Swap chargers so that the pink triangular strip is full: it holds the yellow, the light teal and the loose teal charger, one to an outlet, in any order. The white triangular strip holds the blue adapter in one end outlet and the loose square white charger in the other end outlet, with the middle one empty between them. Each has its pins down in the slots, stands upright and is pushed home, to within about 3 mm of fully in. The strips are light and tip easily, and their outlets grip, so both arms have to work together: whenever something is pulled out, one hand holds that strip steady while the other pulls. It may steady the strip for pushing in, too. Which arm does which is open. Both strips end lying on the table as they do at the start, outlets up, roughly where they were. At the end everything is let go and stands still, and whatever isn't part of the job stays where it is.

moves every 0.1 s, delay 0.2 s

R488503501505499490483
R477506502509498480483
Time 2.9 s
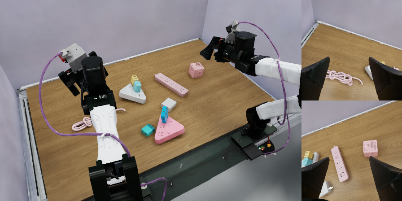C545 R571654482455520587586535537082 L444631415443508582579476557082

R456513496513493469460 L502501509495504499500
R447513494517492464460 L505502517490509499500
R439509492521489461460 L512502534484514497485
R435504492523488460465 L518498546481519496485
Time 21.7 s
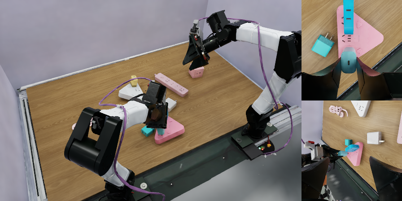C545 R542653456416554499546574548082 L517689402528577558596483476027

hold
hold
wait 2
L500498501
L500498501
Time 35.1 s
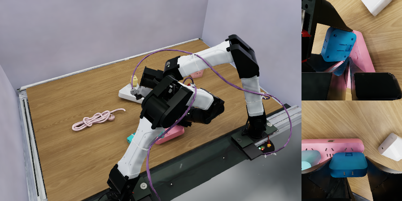C545 R518697419479598505523500597063 L526698416441553561576563519000

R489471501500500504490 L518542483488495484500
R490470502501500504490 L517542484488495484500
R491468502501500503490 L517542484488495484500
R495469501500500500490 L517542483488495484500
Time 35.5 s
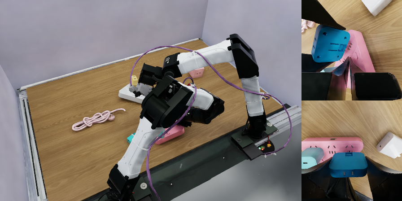C545 R516693419478597505523500597063 L526698416441553561576563519000

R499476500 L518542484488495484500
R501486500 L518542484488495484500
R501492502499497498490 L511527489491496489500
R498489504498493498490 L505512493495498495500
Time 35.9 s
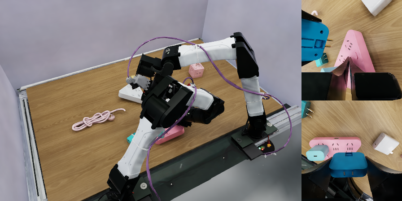C545 R513684420475597506523500597063 L526698416441553561576563519000

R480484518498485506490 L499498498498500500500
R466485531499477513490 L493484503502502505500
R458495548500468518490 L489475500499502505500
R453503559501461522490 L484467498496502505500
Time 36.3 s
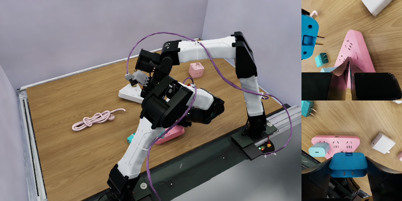C545 R512680422474596502519503598063 L526698416441553561576563519000

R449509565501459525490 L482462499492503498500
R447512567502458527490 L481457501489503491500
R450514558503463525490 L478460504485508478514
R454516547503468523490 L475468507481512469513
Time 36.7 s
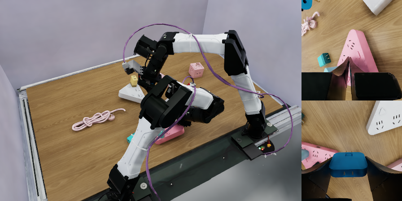C545 R502681442460591491492507599063 L525695415442555560576563515000

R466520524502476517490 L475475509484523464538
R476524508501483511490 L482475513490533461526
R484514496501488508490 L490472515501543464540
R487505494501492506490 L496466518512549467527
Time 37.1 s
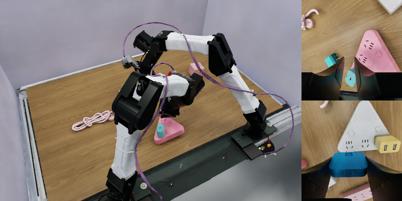C545 R494689458449584481470504595063 L514687416463577552591542503029

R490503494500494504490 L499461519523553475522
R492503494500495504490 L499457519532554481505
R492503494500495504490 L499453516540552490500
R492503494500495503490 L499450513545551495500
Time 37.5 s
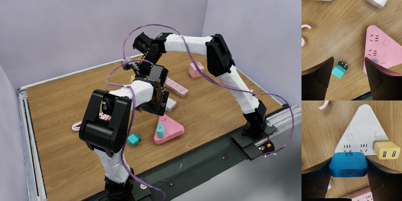C545 R492690458448583480467502594063 L505683416506580560595513473065

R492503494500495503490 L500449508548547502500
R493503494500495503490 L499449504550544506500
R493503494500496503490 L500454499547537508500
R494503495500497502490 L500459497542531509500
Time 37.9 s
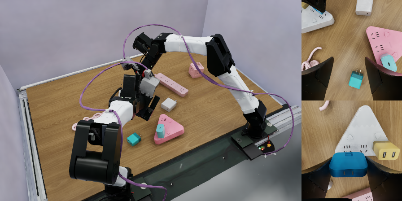C545 R492690458447582479466502594063 L499678415536558573580520444065

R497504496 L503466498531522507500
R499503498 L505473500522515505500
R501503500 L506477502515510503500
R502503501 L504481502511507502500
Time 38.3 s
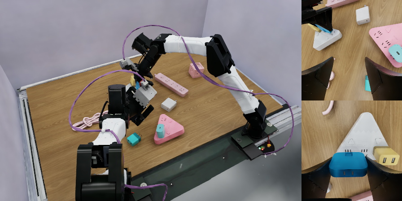C545 R490690457446581477462500593063 L496674413550539577565542437065

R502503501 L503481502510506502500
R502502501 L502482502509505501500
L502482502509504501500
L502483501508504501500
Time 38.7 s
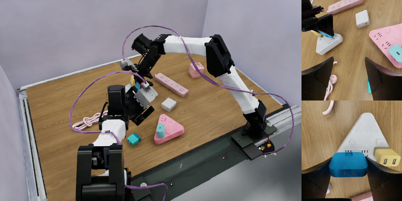C545 R490691457446581477462501593063 L497673413553536577562545436065

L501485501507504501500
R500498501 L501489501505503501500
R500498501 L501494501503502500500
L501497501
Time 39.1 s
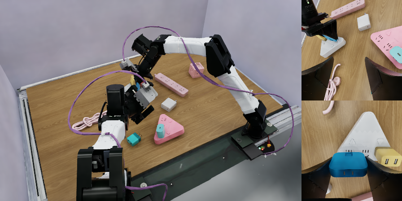C545 R490691457446581477462501593063 L497670413555532577560549437065

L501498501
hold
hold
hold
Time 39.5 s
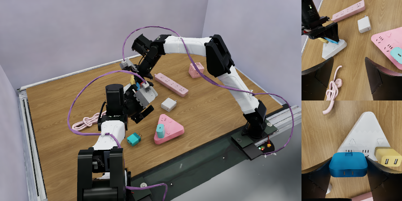C545 R490691457446581477462501593063 L498669413556530577559551437065

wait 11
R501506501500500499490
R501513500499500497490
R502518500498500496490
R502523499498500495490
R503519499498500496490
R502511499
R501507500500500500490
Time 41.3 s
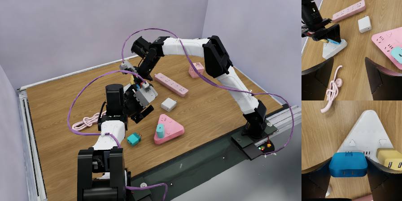C545 R490695457448582476462503593063 L498669413556530577559551437065

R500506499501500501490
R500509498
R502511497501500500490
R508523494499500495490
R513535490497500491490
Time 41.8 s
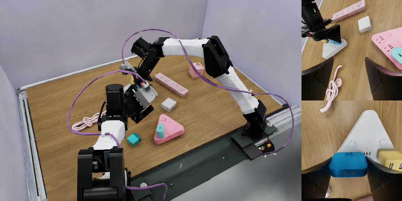C545 R490695457447582476462503593063 L498669413556530577559551437065

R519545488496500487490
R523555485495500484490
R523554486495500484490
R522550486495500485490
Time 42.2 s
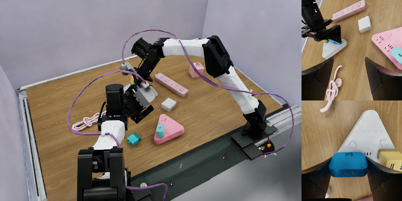C545 R490696456447582476462503592063 L498669413556530577559551437065

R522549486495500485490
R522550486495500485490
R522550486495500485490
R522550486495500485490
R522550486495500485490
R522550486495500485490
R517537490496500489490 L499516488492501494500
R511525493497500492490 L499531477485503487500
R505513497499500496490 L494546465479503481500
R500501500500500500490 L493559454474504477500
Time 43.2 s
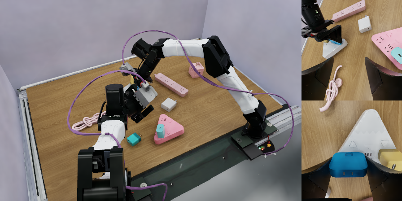C545 R490696456448582476462503593063 L497669413556530577560549437065

R500501500500500500520 L493560453476505476500
R500502500500500500520 L495555455479505475500
R505490501499500499518 L500545463485504479500
R510477502499501498500 L505537470489504484500
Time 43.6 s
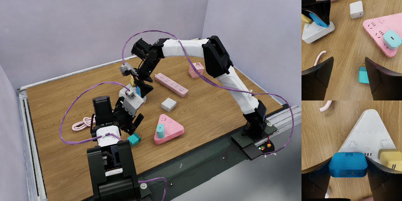C545 R490696456448582476462503593072 L490683405558535574570525433065

R513468504499503497500 L510522479495505490500
R515464505498505496500 L510511487498505494500
R518467515498512494500 L508504491501504496500
R520472523498520492500 L508503491501504497500
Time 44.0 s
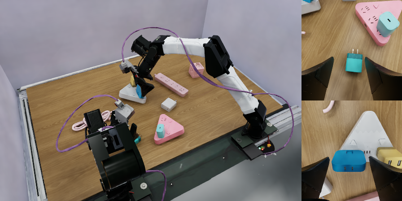C545 R491692456448582476462503593082 L488693399561537570574505433065

R521482538498531492485 L508503491501504497500
R521494548498540492485 L508504490500504496500
R524503554497547492470 L508504490500504497500
R525505558497552493481 L507504491500503497500
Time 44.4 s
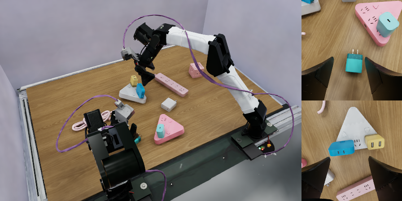C545 R493681464446583486479503598073 L488693399562536570573505432065

R523505559497553496486 L505503494500503498500
R521503559499552498500 L503501497
R518501552500546500500
R516499546501540502500
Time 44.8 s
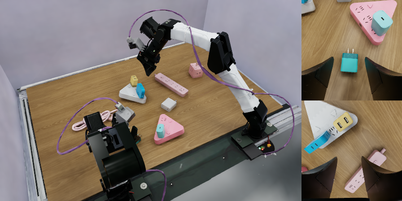C545 R501681480451587507525506597049 L489694397565534568571503430065

R510500530501527501500
R506500517501516501500
R502501509501509500500
R500502506501505500500
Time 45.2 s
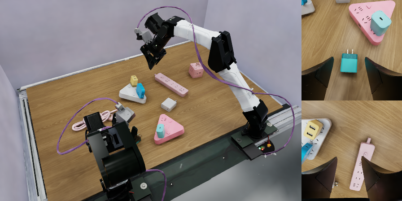C545 R506680491456587522556507583049 L490694396566533568571504430065

R500502506501504500500
R500502505501503500500
R500502506
R500502506
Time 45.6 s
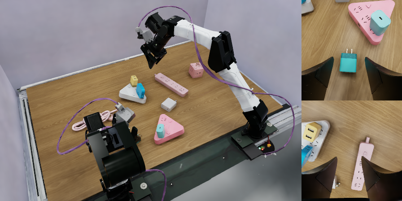C545 R506680491457587523559508580049 L490694396566533567571503429065

R500502505
R500502505
R500502504
R500502503
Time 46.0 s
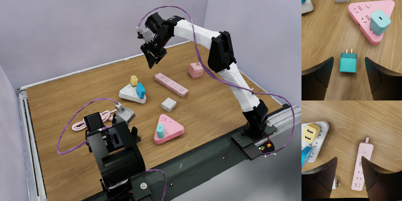C545 R506680492457587524560507580049 L490694396566533567571503429065

R500501502
R500500501
hold
hold
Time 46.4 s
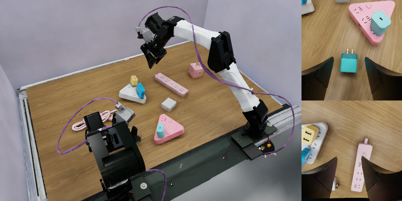C545 R506681493457587525561507579049 L490694396566533568571503429065

hold
R501501498
R501501498
R501501498
R501501498
R501501498
R501501498
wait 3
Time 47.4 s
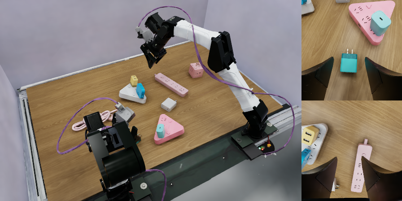C545 R506681493457587526561507579049 L490694396566533568571503429065

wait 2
L498502503502503501500
L497504507505506502500
L499513505504507502500
L502519501504507501500
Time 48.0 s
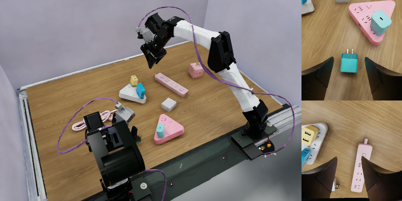C545 R506681493457587525561507579049 L489695397566534567571503429065

L504519498505506500500
L504517498505504500500
L505513497505503499500
L505508497504503499500
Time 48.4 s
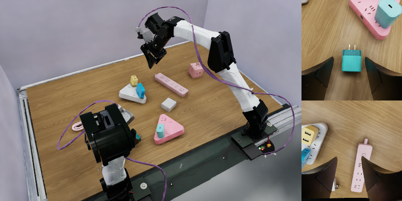C545 R506681493457587525561507579049 L488702397568537564568501427065

L504502499505503499500
L504497499504503499500
L505496498504502499500
L505496497504502498500
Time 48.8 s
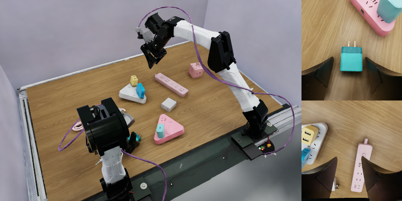C545 R506681493458587525561507579049 L488706397568537564568501427065

L505496497503502498500
L506497496503503498500
L506498495502503498500
L506498495502502498500
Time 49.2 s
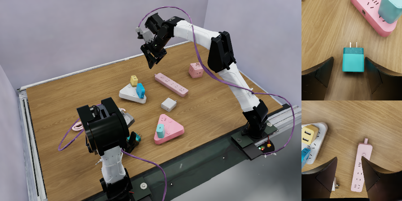C545 R506681493458587525561507579049 L488705398568536564568503427065

L504498496
L502498498
L500497501
L499498502
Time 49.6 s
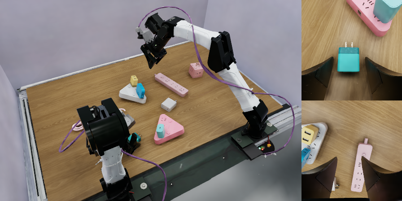C545 R506681493458587525561507579049 L490705396569535563567502426065

hold
hold
hold
hold
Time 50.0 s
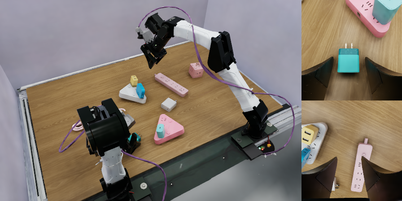C545 R506681493458587525561507579049 L490705397570533563566503425065

R512495484492500500500 L499500500499500500461
R524491467484500501500 L499500500499500500461
R539484446476500501500 L500500500499500500472
R547473436472501503500 L500500500499500500488
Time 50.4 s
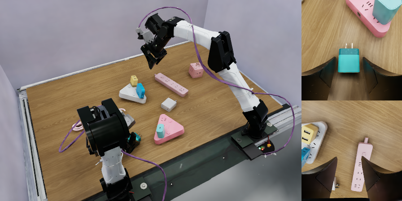C545 R507682491459588523561508579049 L490705397570533563566503425047

R550466430470500504500 L501492499496499498488
R551467426468500504500 L502484497492498497488
R551474423466499503500 L501474499488494497490
R552479422465498502500 L502470500484491496490
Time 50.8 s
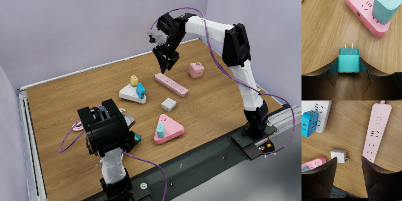C545 R523676473460592501562526574049 L490704397570534563566503425039

R545482431468499501500 L505476501474483493490
R539483440472499502500 L508483502466477491490
R523488460481499502500 L511491503457470488490
R512493475487499502500 L511494506452465487490
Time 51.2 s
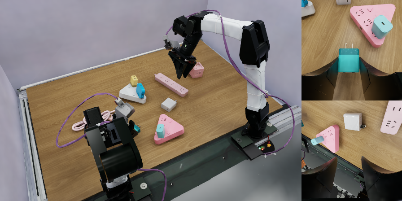C545 R539669454460588476564546562049 L490691399566536566571498430040

R503496487492498502500 L511493508450461488490
R501499492494498502500 L511492509450459489490
R501499493495498502500 L511493510450459490490
R501500494495498502500 L511495509451458491490
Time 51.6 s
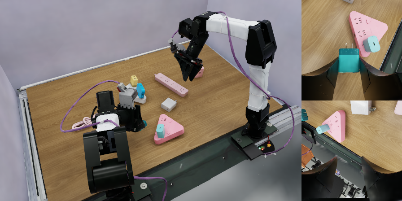C545 R543667447459586468564552556049 L497685402557554562582467454040

R501499494496498502500 L512498509451459492490
R501499496497498502500 L514499508452460493490
R501500497 L515501509453461493490
L516503508453461493490
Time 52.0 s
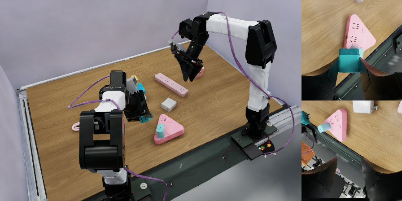C545 R543667446459584465563554556049 L502680408546574550585447500040

L518505508453462493490
L520506507453463492490
L520509508453464493490
L521511507453464493490
